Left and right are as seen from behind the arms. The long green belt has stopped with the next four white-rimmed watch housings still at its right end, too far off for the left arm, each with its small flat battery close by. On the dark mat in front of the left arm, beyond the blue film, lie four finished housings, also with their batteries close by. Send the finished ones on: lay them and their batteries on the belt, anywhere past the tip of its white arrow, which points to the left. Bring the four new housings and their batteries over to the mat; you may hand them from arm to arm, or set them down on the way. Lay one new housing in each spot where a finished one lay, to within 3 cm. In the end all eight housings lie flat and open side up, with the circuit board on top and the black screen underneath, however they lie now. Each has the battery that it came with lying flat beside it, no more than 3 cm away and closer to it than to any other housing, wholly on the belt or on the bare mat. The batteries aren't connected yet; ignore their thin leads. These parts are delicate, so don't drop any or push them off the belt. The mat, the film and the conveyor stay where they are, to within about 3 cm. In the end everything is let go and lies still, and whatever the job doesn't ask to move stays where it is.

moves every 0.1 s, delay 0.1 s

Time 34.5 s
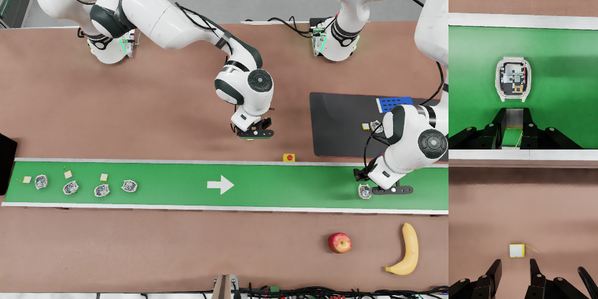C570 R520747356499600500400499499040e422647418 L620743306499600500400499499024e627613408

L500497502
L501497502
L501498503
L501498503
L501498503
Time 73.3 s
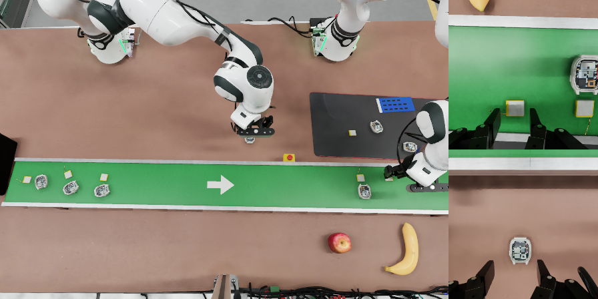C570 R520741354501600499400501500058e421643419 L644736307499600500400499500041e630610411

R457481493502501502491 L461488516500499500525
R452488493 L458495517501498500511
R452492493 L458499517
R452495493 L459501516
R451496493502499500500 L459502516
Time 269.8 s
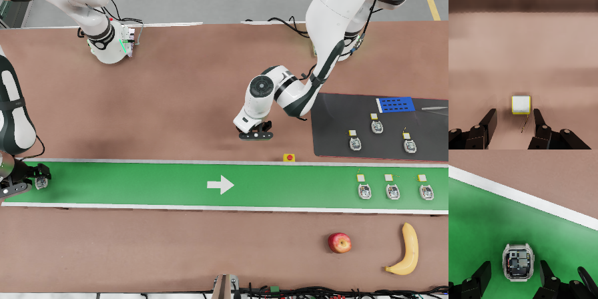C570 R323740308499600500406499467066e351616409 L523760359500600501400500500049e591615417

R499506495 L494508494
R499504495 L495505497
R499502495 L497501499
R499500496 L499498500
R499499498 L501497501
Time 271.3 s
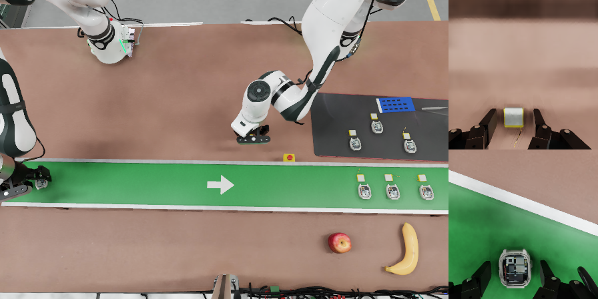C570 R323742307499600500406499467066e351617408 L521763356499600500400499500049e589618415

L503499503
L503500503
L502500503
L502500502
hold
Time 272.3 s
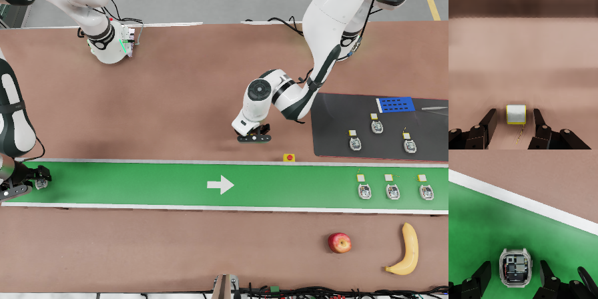C570 R323742307500600500406500467065e351617408 L522763357500600500400500500048e590617416

R500500501500500501460 L499500499500500500460
R500500501500500501460 L499500499500500500470
R500500501500500501460 L499500499500500500477
R500500501500500501460 L499500499500500500477
R500500501500500501460 L499500499500500500477
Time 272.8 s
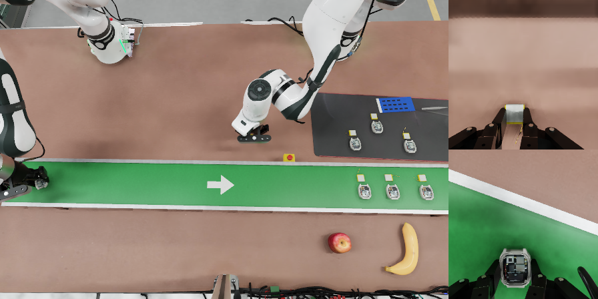C570 R323742307500600500406500467041e351617408 L522763357500600500400500500024e590617416

hold
hold
hold
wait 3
R498500501
hold
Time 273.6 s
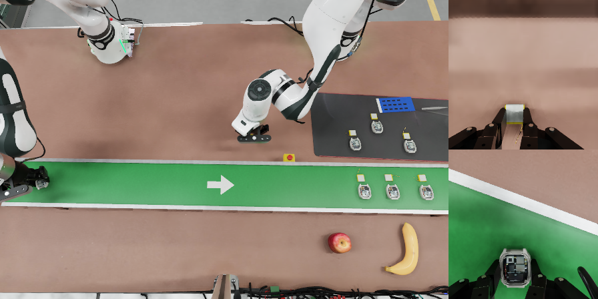C570 R323742307499600500406499466041e351617408 L522763357500600500400500500024e590617416

hold
hold
R500493499 L500494500
R500486499 L500487500
R505476501 L504476501
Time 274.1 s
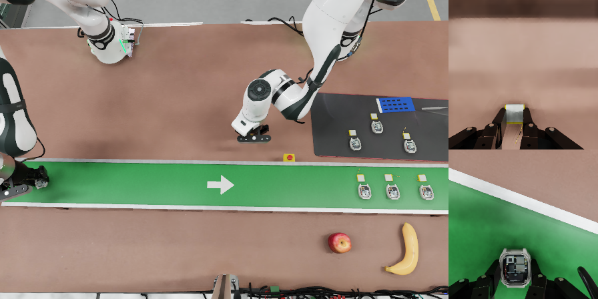C570 R323741307499600500406499467041e351616408 L521762357500600500400500500024e590617416

R510469503 L507466502
R525472509501501499490 L520465505
R537478513501502499490 L533468508
R538487514 L537476512
R542494516502502499490 L543484515502501502490
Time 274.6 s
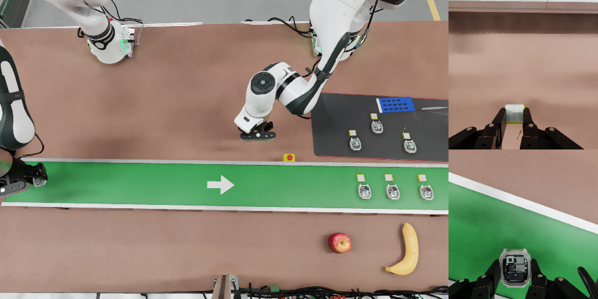C570 R329732307498600499405498468041e354612413 L526752354501600498400501499024e594611420

R543498516 L544488517502501503490
R544500515501502499490 L544491517502501503490
R546500514 L545492516502501504490
R547500513499502500490 L545493516501501504490
R547500511 L544494515500501504490
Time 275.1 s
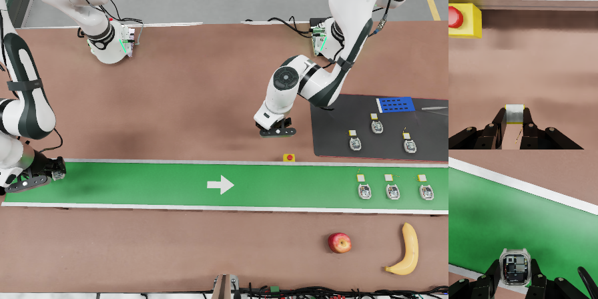C570 R346731313499600501404499471041e359608417 L543748356503600500400503499024e602605425

R547499511499502500490 L545495514500501504490
R548499511 L545496514500501504490
R546499511499502499490 L545496513500501504490
R546499510 L545497512499501504490
R546500510499502499490 L546497511499501504490
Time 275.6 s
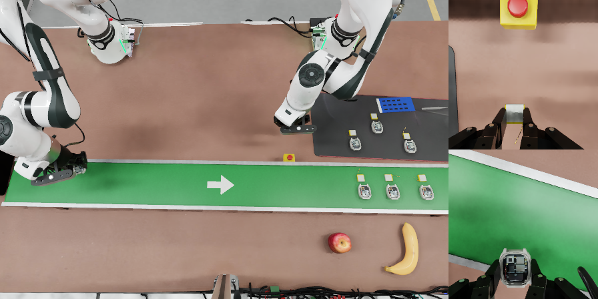C570 R364731318499600501404499473041e364605421 L559747359502600501400502499024e609600431

R546499510 L546497511499501503490
R547499510499502500490 L547497510499501503490
R547499509498502500490 L546496510499501503490
R547499509 L545496510498500504490
R547499509499502499490 L545497510498500504490
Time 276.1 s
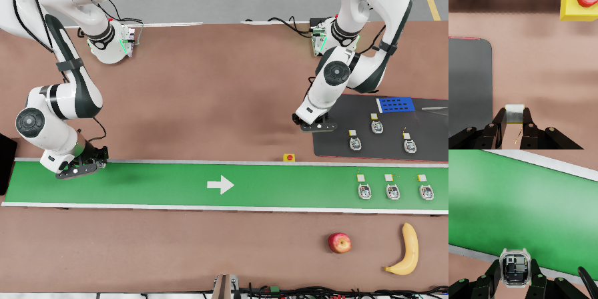C570 R381732322498600501403499476041e368604423 L577747361502600502400502499024e614597436

R547499509 L546497510498501503490
R546499509499502499490 L546497509498501503490
R546499509499502499490 L546496509498501503490
R547499509499502499490 L545496508498500503490
R547499508499502499490 L545496509498500503490
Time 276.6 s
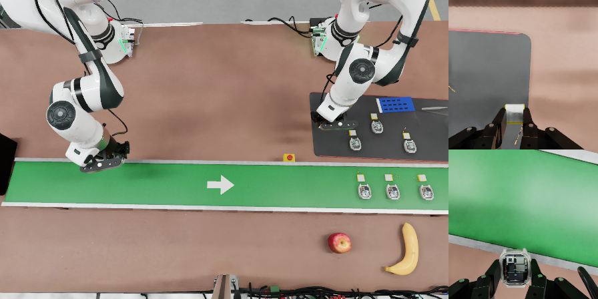C570 R399732327499600501402499479041e372604425 L594747363502600502400502499024e619595440

R548499508499502500490 L545497508497500503490
R548499508499502500490 L545497508497501503490
R548500507499502499490 L544497509497501503490
R549500505 L544497509497501503490
R549500504499502499490 L544496508497501503490
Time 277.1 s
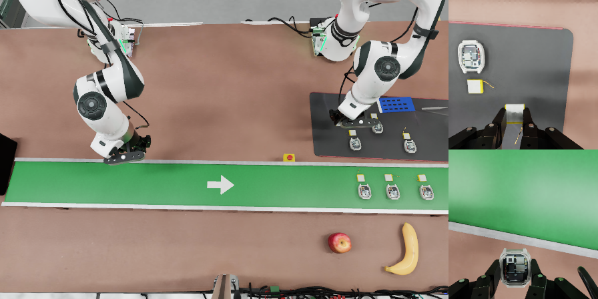C570 R416732333498600501402498481041e377604426 L611747365502600502400502499024e623594444

R550501502 L544496508497501503490
R552502501499502499490 L544496508497501503490
R553503501500502499490 L545496507497501503490
R553505500500503499490 L544497507497500502490
R553506500 L544497507497500502490
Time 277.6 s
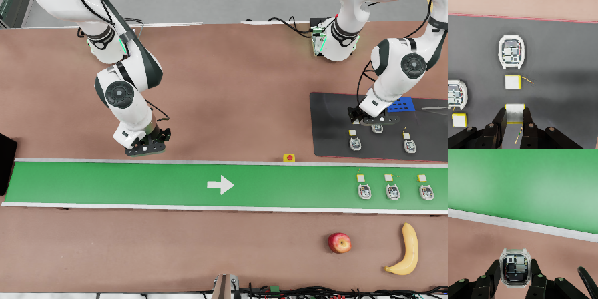C570 R433731338498600500401498484041e381604427 L629747367501600503400501499024e626593446

R554506500 L544497507497501502490
R553506501501502499490 L544497507497501502490
R554505502 L545497507497501501490
R553505503502503500490 L545497507497501501490
R553505503502502500490 L544497506497502501490
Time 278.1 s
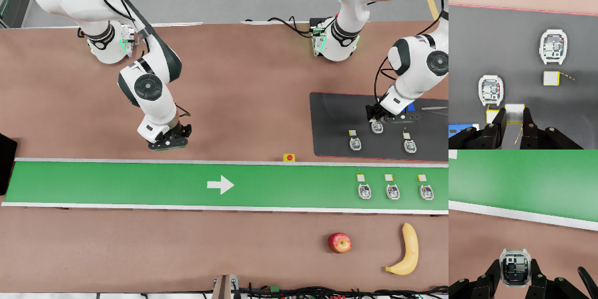C570 R451731342499600498401499487041e387607426 L645747369500600503400500498024e630593447

R553505503502502500490 L546497504497502501490
R554506503502502500490 L547497502497502501490
R553506503503502500490 L547497501497501500490
R554508504503503500490 L548499501497501500490
R554510503502503500490 L548500501
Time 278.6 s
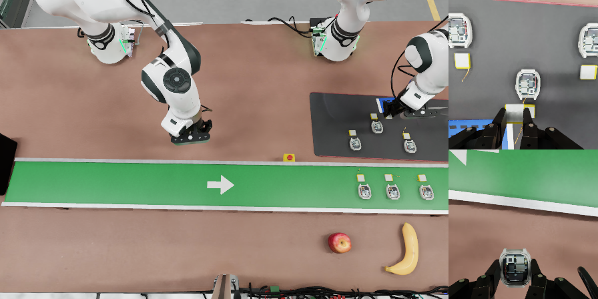C570 R468732346499600498401499489041e394611424 L662746372499600502400499498024e633593447

R554511503502502500490 L549502501
R554514504502502500490 L550504501
R553516504503502500490 L550507500
R552518504503503500490 L550508500
R552521503502503500490 L550510500
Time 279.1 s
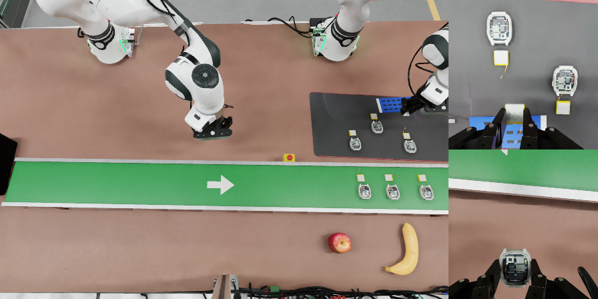C570 R486734350499600498400499492041e402618422 L678744373500600499400500498024e636594447

R552523503502503500490 L551511501
R551525503502502500490 L551511501
R550526503502502501490 L551513501
R550528502502503501490 L551514501
R549528502502503500490 L551515501
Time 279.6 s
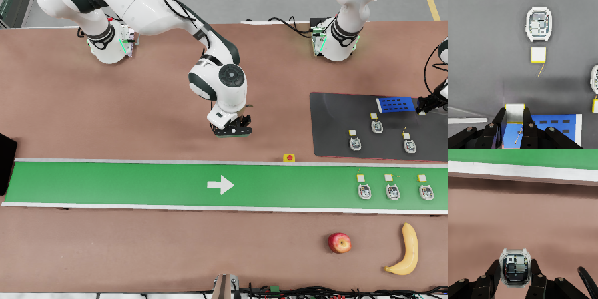C570 R502741355499600498400499495041e412628420 L695745375500600500400500498024e640596440

R546531500502503500490 L549520502
R540532499502503500490 L546523501
R533529497502503500490 L539524501
R524528494501503500490 L529527499
R516526493 L520527497
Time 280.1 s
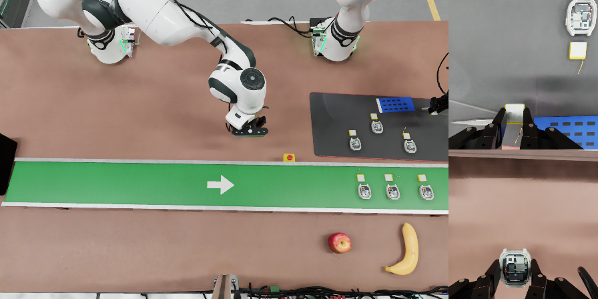C570 R516750358499600499400499497041e420641419 L710750377500600500400500498024e645600432

R510523492 L513526495
R507519493 L510523494
R506516493 L509520495
R505515493 L509518496
R504515494 L509518496
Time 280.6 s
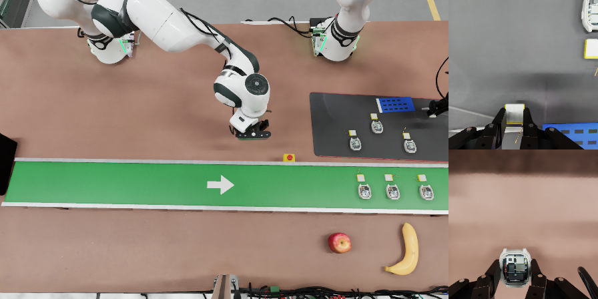C570 R519756358499600499400499498041e423648418 L712756377499600502400499498024e648604427

R503515494 L509516496
R503515494 L508517496
R503515494 L508517496
R504512493 L508514497
R505510493 L508512497
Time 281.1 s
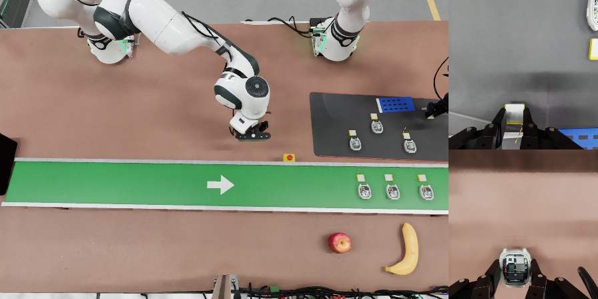C570 R519759358498600500400498498041e424650418 L712759377499600502400499498024e649605425

R505508493 L508510497
R505507493 L508508496
R504507493 L508508496
R504507493 L508508497
R504507494 L507508498
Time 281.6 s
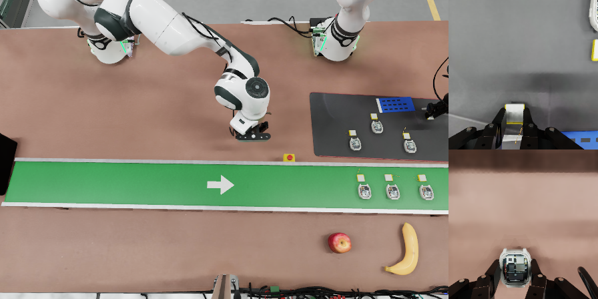C570 R519760358498600500400498498041e424651418 L713760376499600501400499499024e649606424

R504504495 L505506499
R503501497 L502503499
R501498499
R499497501 L499498499
R498497502 L499498500
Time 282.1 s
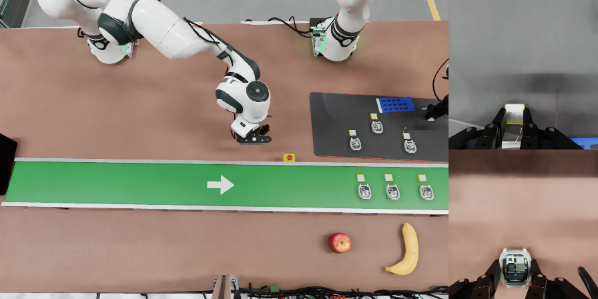C570 R520762356500600499400500499041e425654417 L714762376499600500400499499024e651607422

R498498503 L499498500
R498498503 L499498501
R498499503 L499498501
R499499502 L499498501
R499499502 L499498501
R499498502 L499498501
R499498502 L499498501
R499498502501500500517 L499498501500500500514
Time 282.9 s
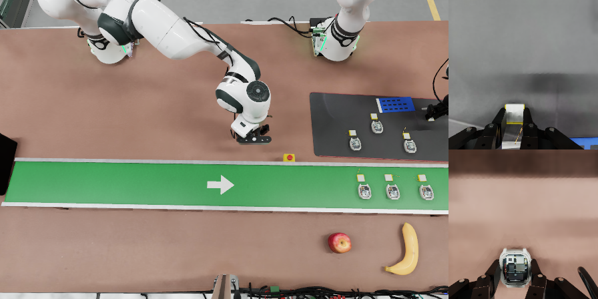C570 R520762356499600499400499499041e425654417 L714762376499600500400499499024e651607422

R499499502501500500517 L499498501500500500514
R499499502501500500517 L499498501500500500514
R499500501501500500513 L499498501500500500506
L499498501
L499498501
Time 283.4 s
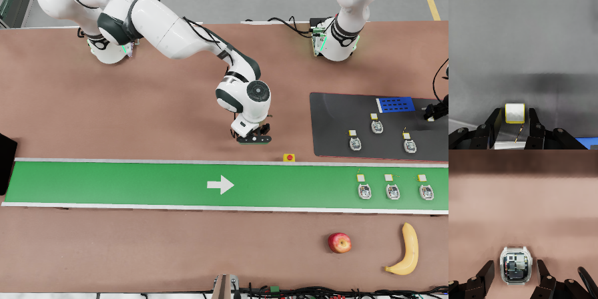C570 R520761356499600500400499499058e425654417 L714762376499600500400499499038e651607422

L499498501
L498499501
L498499502
L498500502
L498500502
R500493501 L498493502
R500486501 L499486502
R498477500 L495474501
R496471500 L491465501
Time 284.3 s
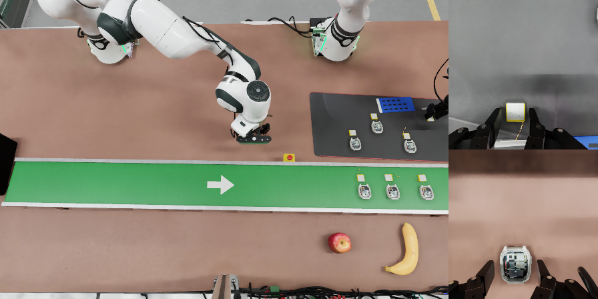C570 R520760356499600500400499499058e424653417 L714760375499600499400499499038e650606424

R490471500500500500531 L477466500501500500529
R485474501500500500531 L464469499501500500529
R483481502500500500530 L462478499501499500527
R480485502501500500517 L457485499502499500513
R480488501500499500505 L456489500
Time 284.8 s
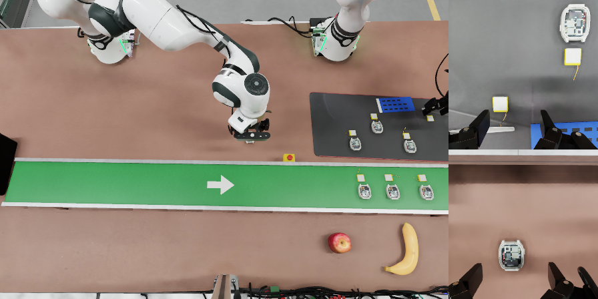C570 R517750356498600500400498500087e422645418 L705749374498600498400498500067e644600432

R481489500 L457491500
R482490499 L456492499
R482490499 L455493498
R482490499 L457493497
R482490499 L455494495
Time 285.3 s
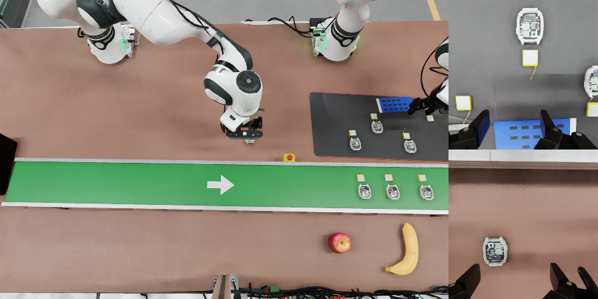C570 R509747356497600501400497500089e418637418 L688747373497600500400497499067e639596439

R481489498 L454495494
R482490498499500497500 L456496493
R482490498499500497500 L456496493
R481490498499499497500 L456497492499500497500
R482490498 L458497492499500497500
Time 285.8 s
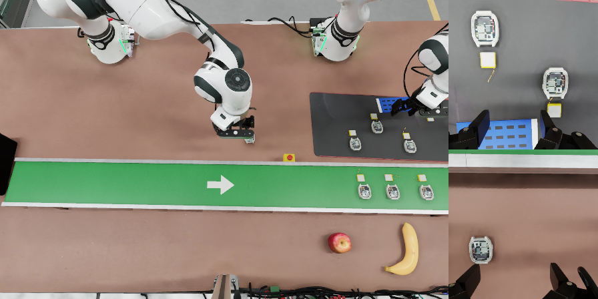C570 R502743356497600501400497500089e413630419 L671747372497600501400497499067e635594444

R482490498 L457497492498500497500
R482490498 L456497492
R483490498 L457496492
R483490498 L456496492
R483490497 L456496491
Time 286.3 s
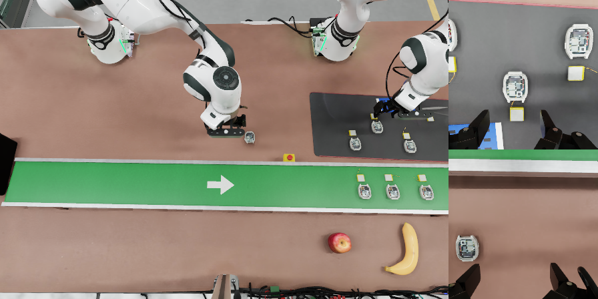C570 R494740355497600501400497500089e408624420 L653747371497600501400497500067e631593447

R483490497 L457496491
R483489497 L456497491
R483489497499500497500 L455497490
R484489497499500497500 L457497491
R483489496498500497500 L456497490
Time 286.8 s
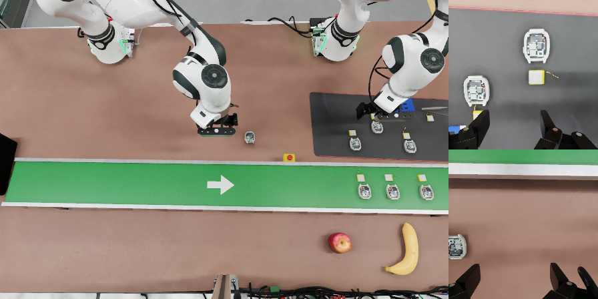C570 R486737355497600502400497500089e404619422 L636747369498600501400498500067e628593448

R483489496498499497500 L454497490
R484490496498499497500 L455497490
R483489496498499497500 L454498489
R483489496498500497500 L453498488
R484489496498500497500 L454498487
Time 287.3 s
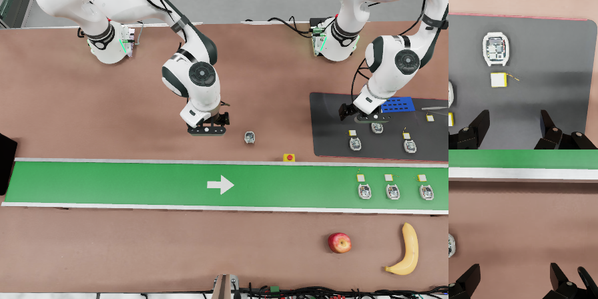C570 R479734355497600502400497500089e399614424 L619746368499600501400499501067e625593448

R484488496498500497500 L452498485
R484488495498499497500 L450499484
R484489495498499497500 L451501484
R484489494498499497500 L449503484
R483489494498500497500 L448505484
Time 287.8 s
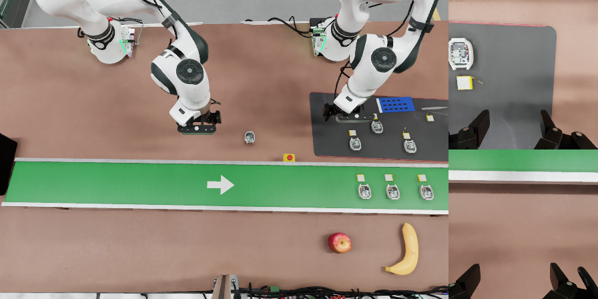C570 R471731355497600502400497500089e395610426 L603744367499600498400499501067e622593448

R484488494498500497500 L449507485
R484488494498500497500 L447508485503498500500
R483488494498500497500 L446509484503498500500
R484488494498499497500 L447509484502498499500
R483488494498499497500 L446509484
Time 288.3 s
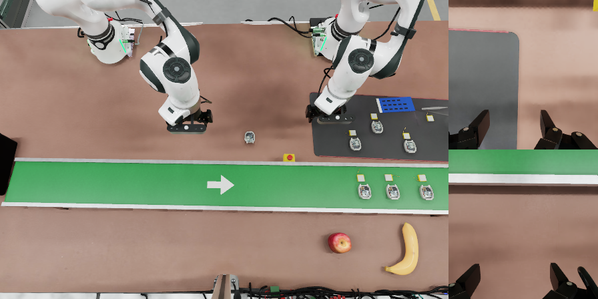C570 R464728355497600502400497500089e391606429 L586744365498600498400498500067e618594445

R483488494497500498500 L445510485
R483488493497500498500 L447509485
R483488493497500498500 L446510485
R482487493498499497500 L446510485
R482488492498499497500 L447510485
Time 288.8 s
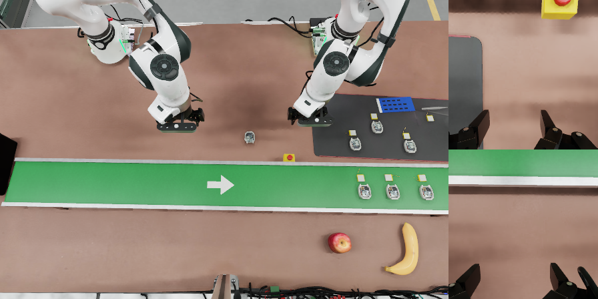C570 R457725355497600502400497500089e387603432 L569743363498600498400498500067e614596439

R481487492498500497500 L446511485
R481487492497500498500 L444512485
R482487492497500498500 L446513485
R482487493497500498500 L444515486
R481487493498500498500 L444517486
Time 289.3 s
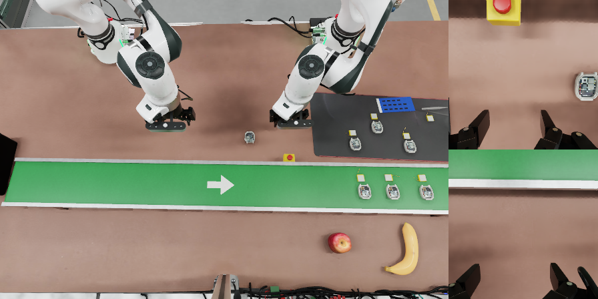C570 R449722354497600502400497500089e383601435 L552744361498600499400498500067e608599433

R481487493498500498500 L445518486
R481487492 L447519486
R482487493 L451519486
R485488494 L456518487
R487489494 L462517488
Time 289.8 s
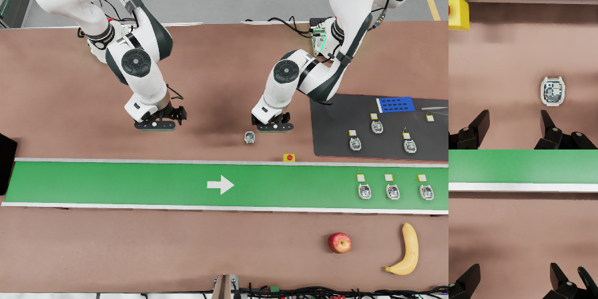C570 R442720354498600502400498500089e380599438 L535746359498600499400498500067e601604427

R491490495 L471515490
R491490495 L476515490
R491491495 L478514491
R491491494 L479514491
R491490494 L480513492
